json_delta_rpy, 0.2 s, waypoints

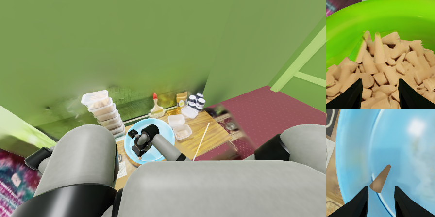R 318 205 388, 7 35 -93, 74 -65 -18, 27. L 243 603 376, 17 34 -93, 88 -47 -1, 38. Base. Camera 64 59 1003, 71 1 -71, 0 -100 -1

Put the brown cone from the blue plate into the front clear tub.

{"right": {"position": {"x": -2.0, "y": 4.0, "z": -2.0}, "rotation": {"roll": 0.1, "pitch": 0.6, "yaw": -0.8}, "grip": 0.31}, "left": {"position": {"x": 0.0, "y": 2.0, "z": -2.0}, "rotation": {"roll": 0.1, "pitch": -0.1, "yaw": -0.1}}, "base": {"forward": -0.4, "left": 0.0, "turn_left": 0.0}}
